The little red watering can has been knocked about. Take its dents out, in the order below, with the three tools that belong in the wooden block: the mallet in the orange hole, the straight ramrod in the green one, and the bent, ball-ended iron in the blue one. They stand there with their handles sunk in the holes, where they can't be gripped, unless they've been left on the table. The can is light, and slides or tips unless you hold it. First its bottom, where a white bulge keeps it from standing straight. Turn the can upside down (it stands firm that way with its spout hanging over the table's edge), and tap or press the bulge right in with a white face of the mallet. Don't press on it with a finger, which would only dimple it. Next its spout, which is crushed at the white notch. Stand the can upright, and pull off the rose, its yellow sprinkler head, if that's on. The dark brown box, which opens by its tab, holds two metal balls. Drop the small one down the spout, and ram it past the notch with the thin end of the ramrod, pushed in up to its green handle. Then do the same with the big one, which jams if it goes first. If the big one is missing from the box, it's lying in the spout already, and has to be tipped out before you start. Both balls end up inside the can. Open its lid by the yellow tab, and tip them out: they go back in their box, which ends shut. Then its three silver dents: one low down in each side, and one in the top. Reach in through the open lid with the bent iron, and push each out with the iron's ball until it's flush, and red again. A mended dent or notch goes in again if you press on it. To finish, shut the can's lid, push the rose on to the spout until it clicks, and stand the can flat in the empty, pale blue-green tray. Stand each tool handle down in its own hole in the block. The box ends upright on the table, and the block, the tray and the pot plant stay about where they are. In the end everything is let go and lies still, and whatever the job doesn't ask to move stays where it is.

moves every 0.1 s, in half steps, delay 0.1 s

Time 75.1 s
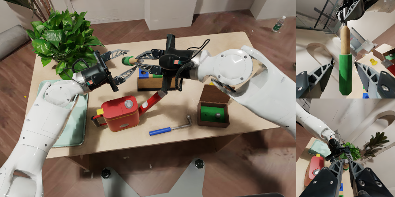C562 R494611341413534535509440580009e611617277 L489629359590487542538570440054e420629253

hold
L500500500500502500460
L500500500500502500460
L500496502502500500461
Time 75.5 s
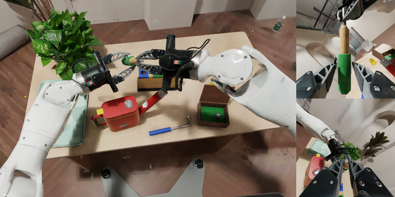C562 R494611341413534535509440580009e611617277 L489630358590488541538570439035e420629253

L502496500502500500471
L502496500500500500471
L502498500500500500471
hold
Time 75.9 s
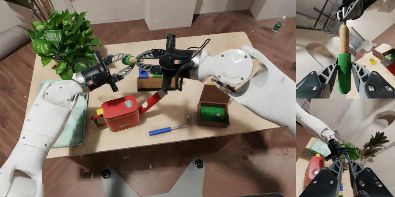C562 R494611341413534535509440579009e611617277 L489630359590487542538570439030e420629253

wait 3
R500502500500500498525
R500502500500500498525
R500500500500500500518
hold
